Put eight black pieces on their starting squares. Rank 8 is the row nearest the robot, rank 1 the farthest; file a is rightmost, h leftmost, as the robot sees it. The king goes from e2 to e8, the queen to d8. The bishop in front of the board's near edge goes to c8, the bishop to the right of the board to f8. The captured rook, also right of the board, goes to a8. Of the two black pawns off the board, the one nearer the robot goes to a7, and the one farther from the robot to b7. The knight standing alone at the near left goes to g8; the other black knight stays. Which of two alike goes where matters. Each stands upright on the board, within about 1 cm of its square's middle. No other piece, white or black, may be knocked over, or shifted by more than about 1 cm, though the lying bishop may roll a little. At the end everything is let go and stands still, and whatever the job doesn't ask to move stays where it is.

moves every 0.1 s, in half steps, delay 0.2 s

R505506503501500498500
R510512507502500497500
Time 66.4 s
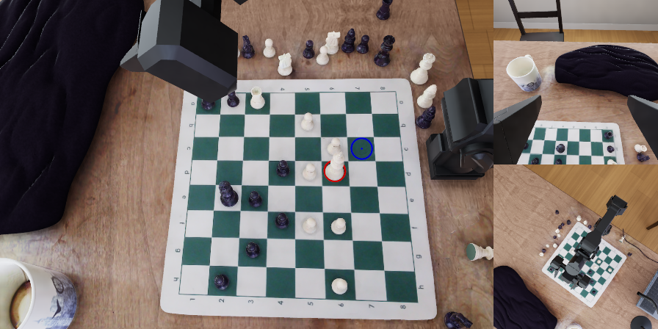C568 R471565307422563501501499600085

R534540525507502486481
R556562543512504475481
R577588557515504464460
R587598564514506461469
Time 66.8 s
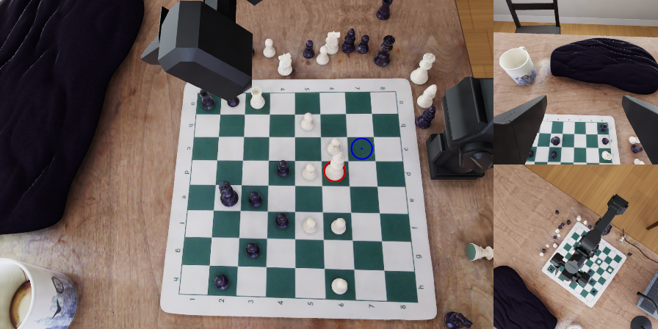C568 R474568309424565503501497600075

R594602569511510459473
R594602569508510460495
R594602569504514459510
R594602569499516458500
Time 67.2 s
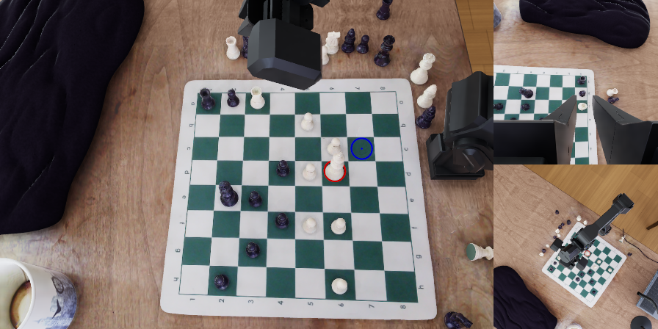C568 R491586322445582513504487599016

R594602569493520461500
R595602570487524462500
R595600570483526464500
R594600569478528468500
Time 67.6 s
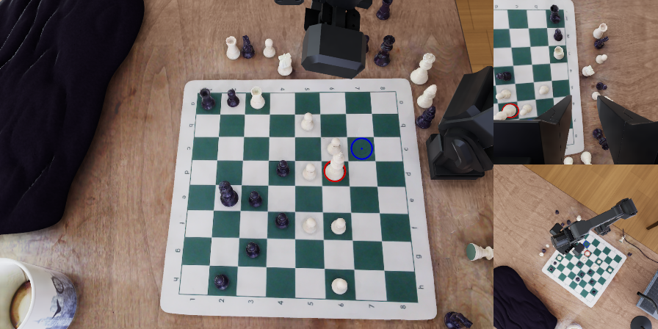C568 R513608338475595517513486598025

R582588561478524475500
R572576551479522481500
R543546532486514488500
R522524517492506494500
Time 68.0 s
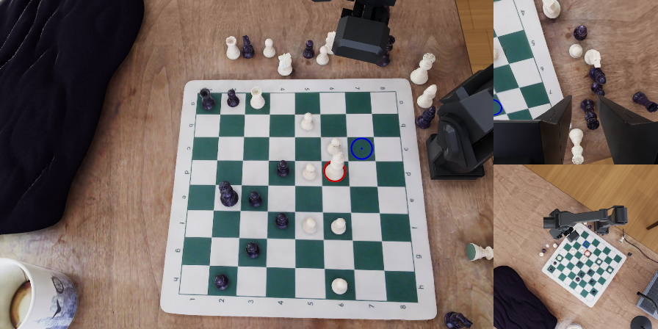C568 R531627351497600504528497596025

R504506508
hold
hold
hold
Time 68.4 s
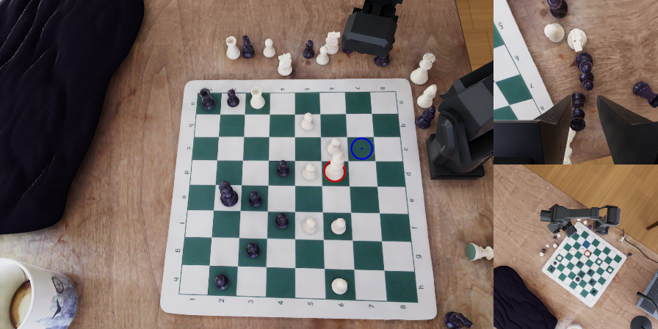C568 R536632354502600499533501594025

R494506505502500504500
R489516509
R492526509
R495532507
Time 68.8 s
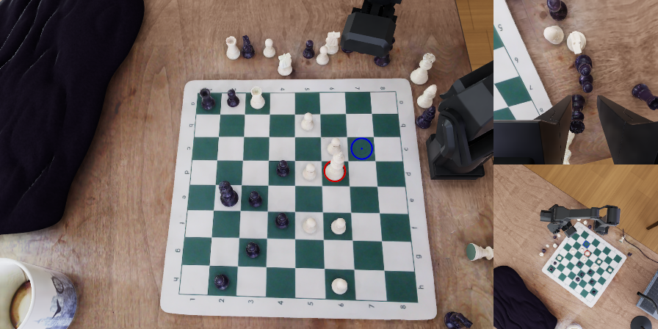C568 R535632355500600500533500595025

R499530502
R498524499
R498514499
R500506500
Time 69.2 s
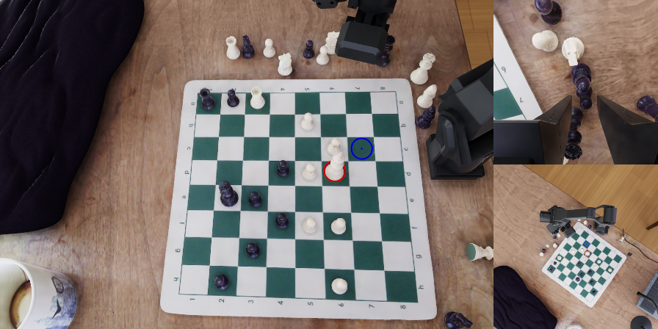C568 R534638356500600500532500595025

R500502500502500501481
R500502500502500501481
R501502498500500500492
hold
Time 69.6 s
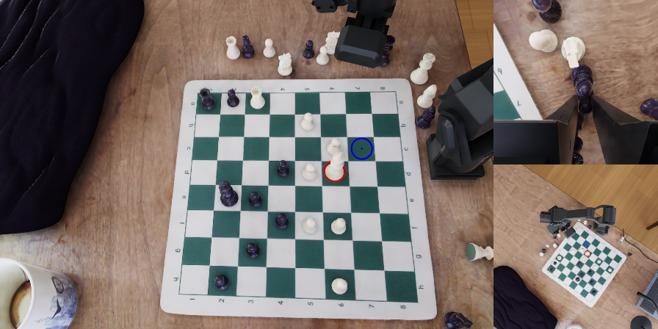C568 R534639355500600500532500595014

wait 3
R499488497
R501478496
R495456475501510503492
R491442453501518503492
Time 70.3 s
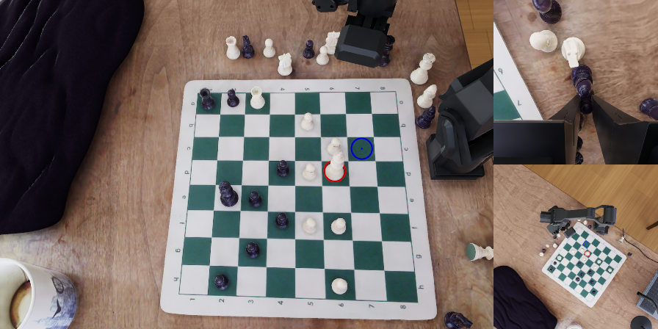C568 R534639356500600500533500595010

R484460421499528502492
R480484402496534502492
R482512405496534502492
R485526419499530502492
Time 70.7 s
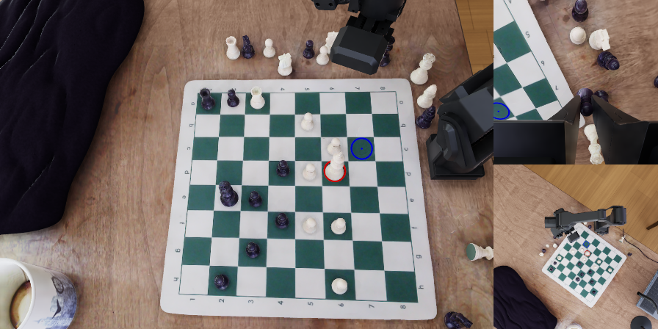C568 R532630344500600500545500589009

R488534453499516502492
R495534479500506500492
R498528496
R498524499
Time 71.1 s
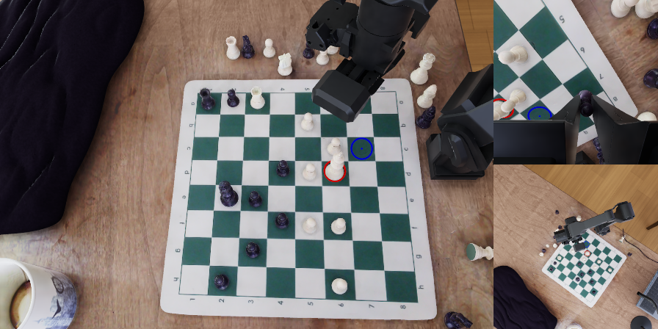C568 R530634331500600500561500579009

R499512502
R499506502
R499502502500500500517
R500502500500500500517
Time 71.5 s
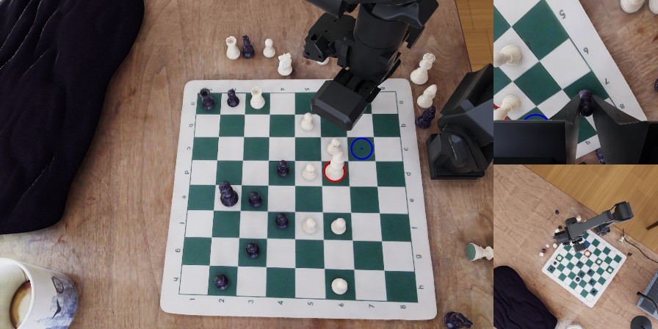C568 R530639330500600500560500580009

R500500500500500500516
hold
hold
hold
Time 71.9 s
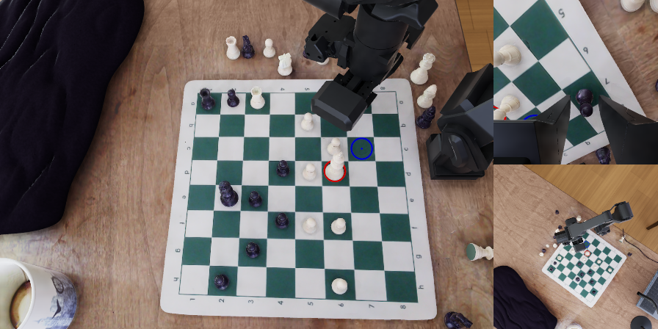C568 R530639330500600500560500580026

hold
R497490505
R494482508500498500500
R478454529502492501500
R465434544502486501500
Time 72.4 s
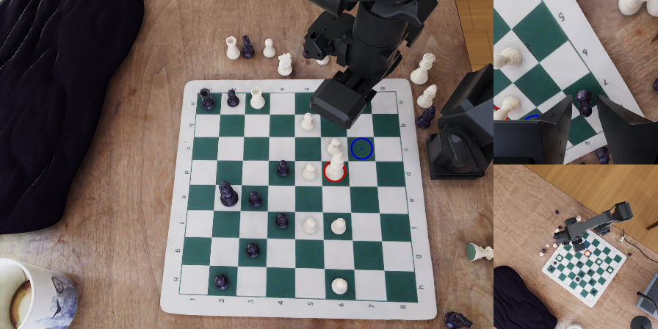C568 R529638331500600500560500580025

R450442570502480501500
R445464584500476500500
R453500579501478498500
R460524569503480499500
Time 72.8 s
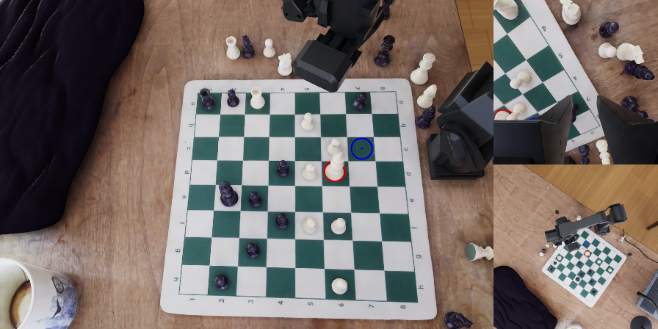C568 R521628341499600500551500586025

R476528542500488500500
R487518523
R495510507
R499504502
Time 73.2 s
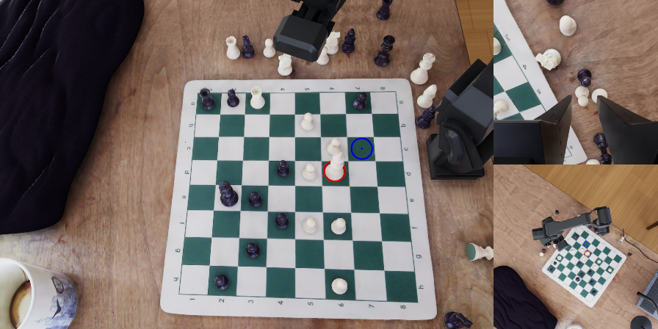C568 R515631353499600500541500591025

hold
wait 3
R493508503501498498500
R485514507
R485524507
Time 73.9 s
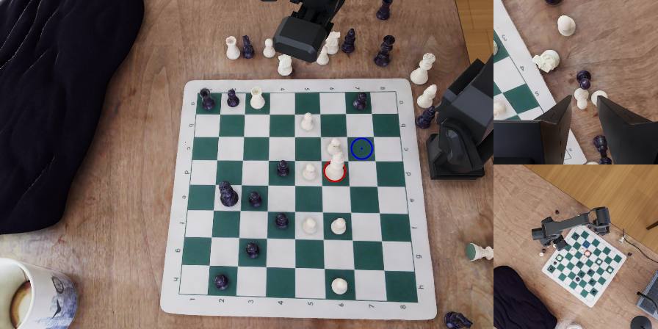C568 R514632353500600500541500591025

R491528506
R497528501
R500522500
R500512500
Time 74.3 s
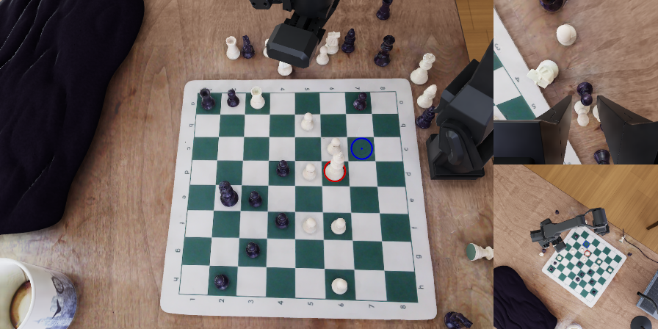C568 R512637354500600500540500591025

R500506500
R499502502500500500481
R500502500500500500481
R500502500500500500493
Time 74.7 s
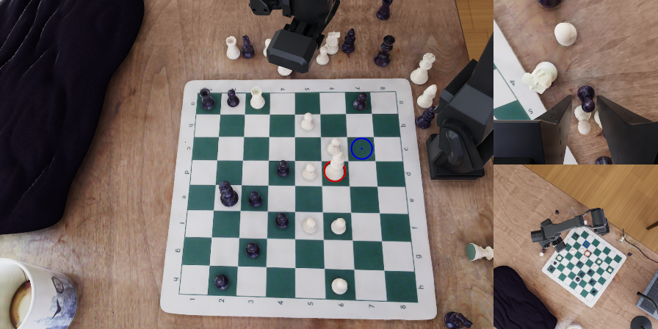C568 R512639354500600500540500591019

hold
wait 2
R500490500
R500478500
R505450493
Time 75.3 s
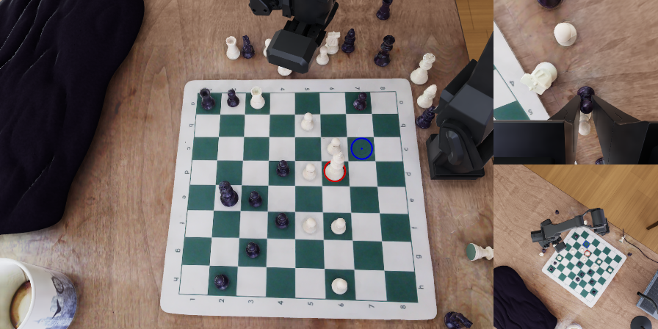C568 R512639354500600500540500591010

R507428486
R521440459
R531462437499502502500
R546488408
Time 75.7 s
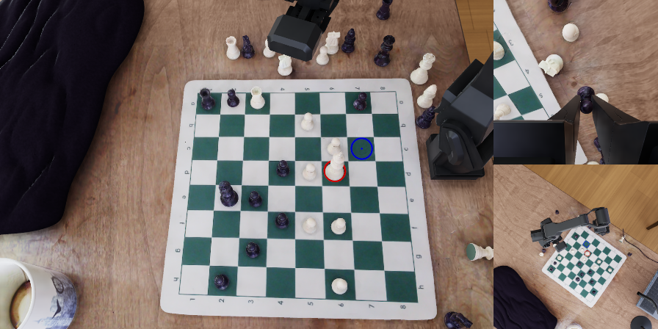C568 R513629352500600500540500592010

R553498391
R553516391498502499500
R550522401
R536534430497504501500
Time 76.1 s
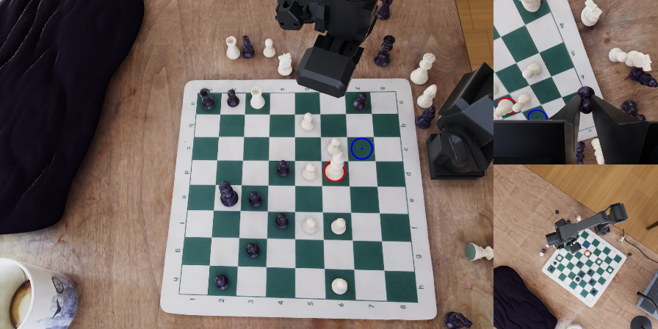C568 R523626334500600500541500591010

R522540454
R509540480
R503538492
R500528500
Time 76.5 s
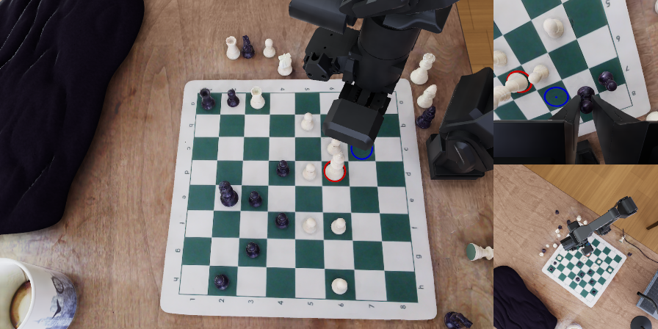C568 R530633321500600500543500590010

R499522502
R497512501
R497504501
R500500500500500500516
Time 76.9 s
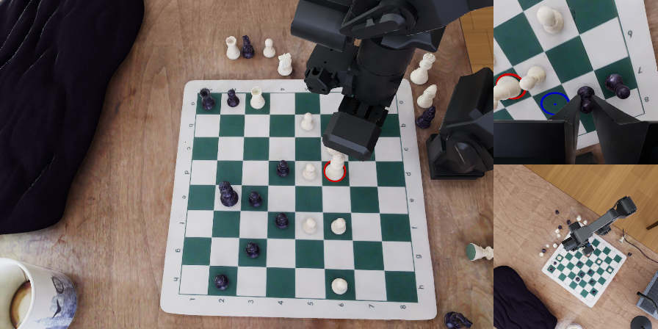C568 R530638321500600500543500590010

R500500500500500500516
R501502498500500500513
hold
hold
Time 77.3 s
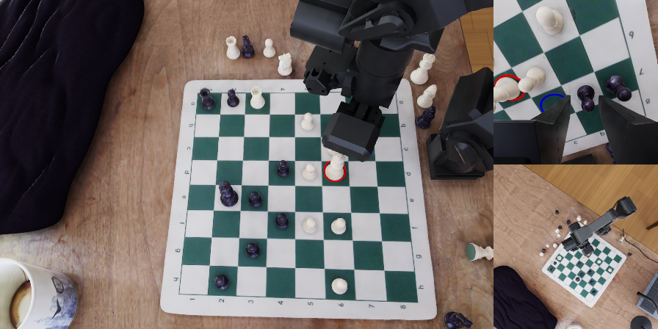C568 R530639321500600500543500590027

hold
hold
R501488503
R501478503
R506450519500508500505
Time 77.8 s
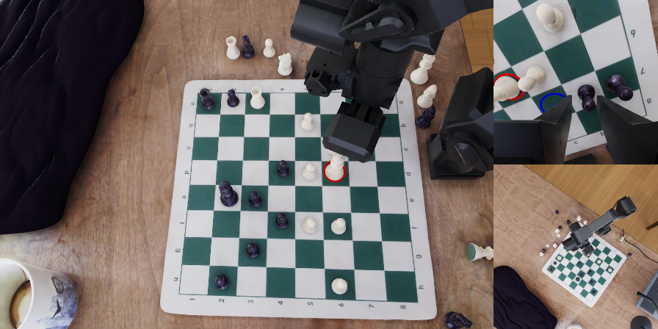C568 R530638321500600500543500590025

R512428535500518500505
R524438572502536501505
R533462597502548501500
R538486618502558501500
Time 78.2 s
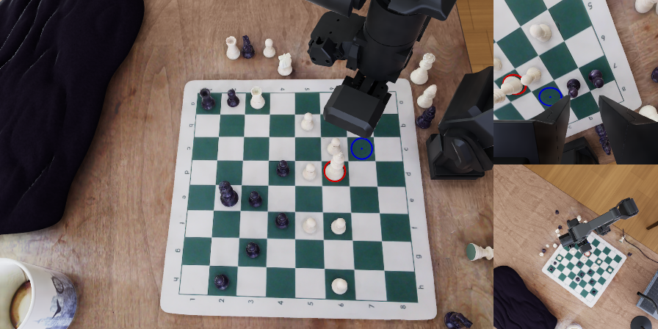C568 R531628326500600500552500585028

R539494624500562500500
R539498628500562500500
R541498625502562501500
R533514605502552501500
